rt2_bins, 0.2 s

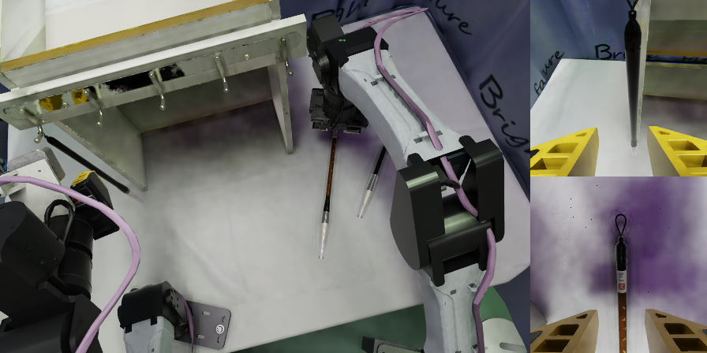R 409 -3 55, 9 1 -100, 5 -100 0, 31. L 155 337 265, 72 53 -45, 57 -82 -5, 32. Camera 60 -6 719, 31 17 -93, 20 -97 -11

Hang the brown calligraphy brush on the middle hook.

0 128 128 128 128 128 128 169 128 128 128 129 128 130 169
